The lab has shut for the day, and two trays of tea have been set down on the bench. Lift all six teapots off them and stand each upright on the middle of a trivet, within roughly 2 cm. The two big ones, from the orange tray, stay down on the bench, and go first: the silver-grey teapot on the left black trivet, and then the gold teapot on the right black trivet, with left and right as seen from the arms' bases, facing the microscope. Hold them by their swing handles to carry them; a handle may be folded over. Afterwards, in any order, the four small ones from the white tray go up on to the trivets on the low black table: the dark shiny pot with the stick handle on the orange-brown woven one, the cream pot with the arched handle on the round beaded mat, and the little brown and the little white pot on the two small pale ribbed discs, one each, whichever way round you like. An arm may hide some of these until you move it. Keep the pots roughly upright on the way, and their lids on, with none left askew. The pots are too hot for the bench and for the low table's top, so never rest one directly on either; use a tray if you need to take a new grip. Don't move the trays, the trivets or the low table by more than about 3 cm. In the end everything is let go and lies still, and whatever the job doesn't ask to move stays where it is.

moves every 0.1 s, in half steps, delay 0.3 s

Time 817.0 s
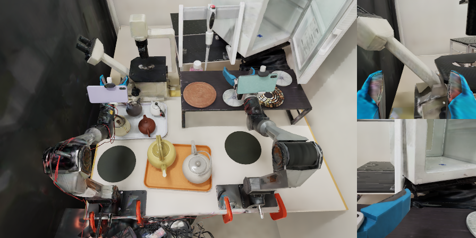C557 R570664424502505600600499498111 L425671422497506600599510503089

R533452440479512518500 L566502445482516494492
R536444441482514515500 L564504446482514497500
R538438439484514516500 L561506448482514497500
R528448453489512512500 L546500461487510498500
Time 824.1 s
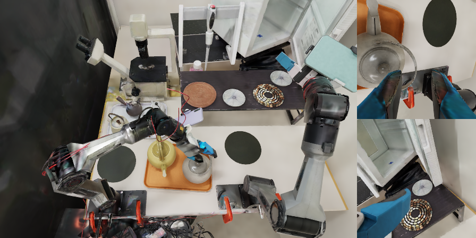C557 R598617377535539585584528453111 L529688325553584505584447511043

L514522504
L507514505503500500460
L504510505503498500460
L501506504503498500473
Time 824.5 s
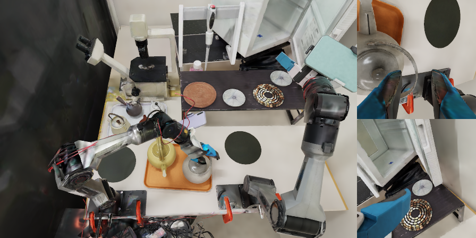C557 R598617377535539585584528453111 L532693325553584504584447513043

L501506507503498500492
L500502506
L499498508
L499498508
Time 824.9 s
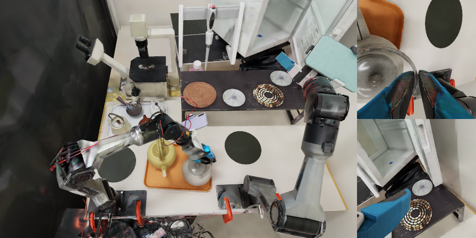C557 R598617377535539585584528453111 L533695325553585504584447513005

L501488507
L501476507
L500452506
L503426503
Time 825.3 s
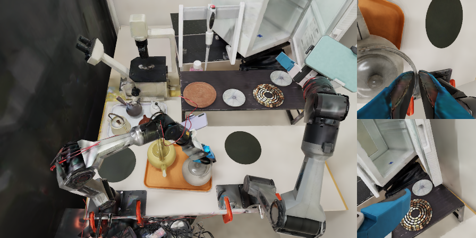C557 R598617377535539585584528453111 L533695325553585504584447514005

L505410503
L507404502502500493497
L504430502500500494497
L503456500
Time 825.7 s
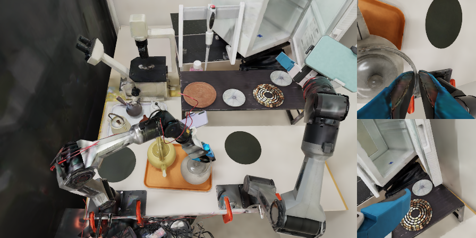C557 R598617377535539585584528453111 L532689326551586505585449513005

L502472499
L501476502
L505476503
L505476503503500495497
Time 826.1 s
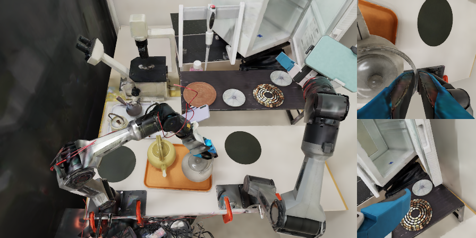C557 R598617377535539585584528453111 L532683325551586504585449512005

L505478503503500495497
L503484503
L503486503
L501490502
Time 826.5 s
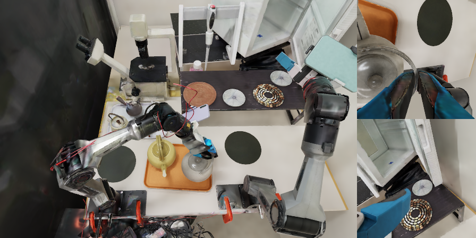C557 R598617377535539585584528453111 L533682325552585504585448512005

L500494500
hold
hold
hold
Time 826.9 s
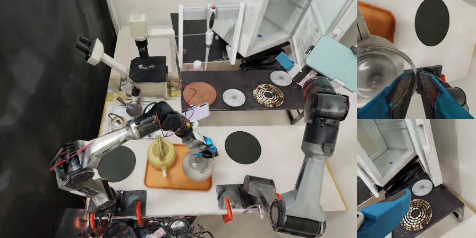C557 R598617377535539585584528453111 L533681326553585505584447512005

hold
L497490515500494497497
L495478531502488496497
L491462552502480493497
L487448566504476492497
L481440574504474492497
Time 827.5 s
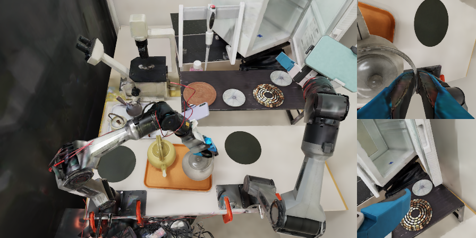C557 R598617377535539585584528453111 L532680327554584506583446514005

L475440573505472490497
L472446569504472492497
L469450566504474492497
L468452564502474493497
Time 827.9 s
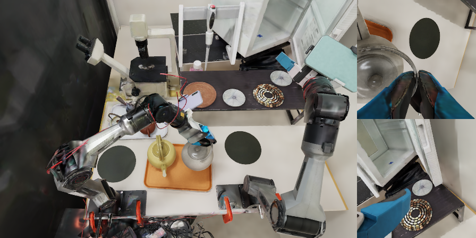C557 R598617377535539585584528453111 L531672337556582514579442522005

L466454562504476492497
L462456561504476492497
L459456560504476492497
L458456559504474492497
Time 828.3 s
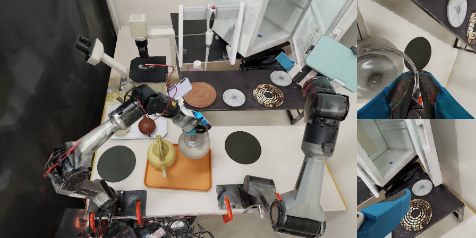C557 R598617377535539585584528453111 L525664349556579525571438534005

L455458559505474493497
L451460557503474495497
L448462557503474495497
L444466555503474495497
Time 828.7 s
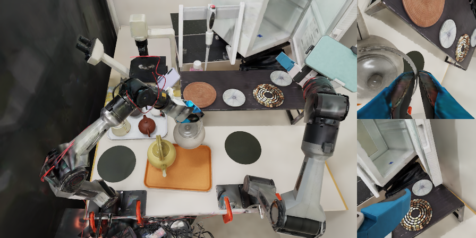C557 R598617377535539585584528453111 L518658358555576534564435542005

L443466553503474495497
L440470550503474495497
L438472550503474495497
L435476547505474496497
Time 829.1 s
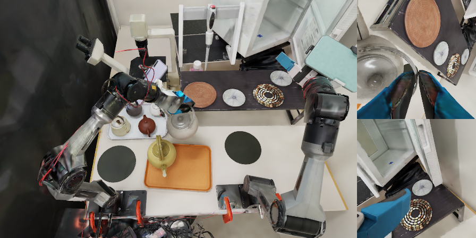C557 R598617377535539585584528453111 L510654366552575541557434549005

L432480544503474497497
L430486541503474497497
L427492538502474499497
L425498535500476500497
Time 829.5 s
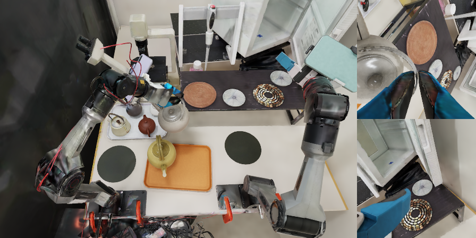C557 R598617377535539585584528453111 L500650373546574549548432555005

L424508530498476501497
L421516525497476503497
L422520519496476501497
L422522513496478501497
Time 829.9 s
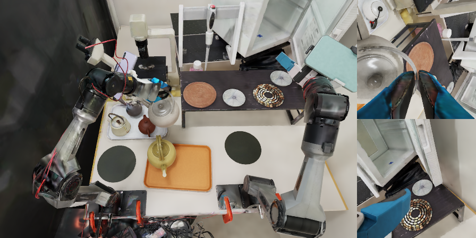C557 R598617377535539585584528453111 L486648379539573557539431562005

L422526511494478502497
L424530506495480504497
L428532501495482504497
L428536498493482504497
